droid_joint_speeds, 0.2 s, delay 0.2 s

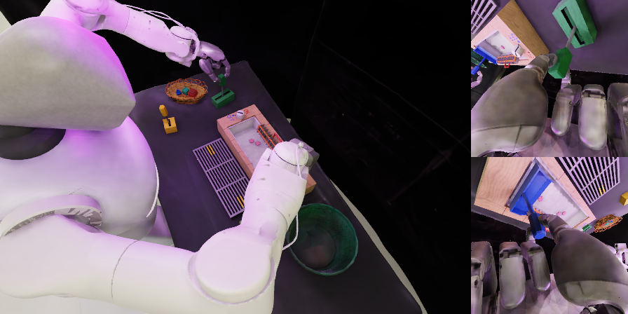R joints 109 -39 -34 87 -67 5 -17, 545 -121 168, 1 17 -98, -100 -2 -2, 18, tips -46 -82 197, -43 -108 196, -26 -77 97, -6 -79 92, 12 -86 83. L joints 111 -56 -54 77 -57 -10 4, 546 349 126, 11 -35 -93, 95 30 0, 17, tips -44 83 193, -43 112 194, -27 81 94, -5 83 90, 13 89 80. Camera 208 -429 891, 24 47 -85, 89 -46 0

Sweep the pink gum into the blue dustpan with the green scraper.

[-0.20, 0.09, -0.05, -0.15, -0.07, -0.17, 0.05, 0.99, 0.000, 0.000, 0.000, 0.000, 0.000, 0.000, 0.000, 0.000, 0.000, 0.000, 0.000, 0.000, 0.000, 0.000, 0.000, 0.00, 0.00, 0.00, 0.00, 0.00, 0.00, 0.00, 1.00, 0.000, 0.000, 0.000, 0.000, 0.000, 0.000, 0.000, 0.000, 0.000, 0.000, 0.000, 0.000, 0.000, 0.000, 0.000]
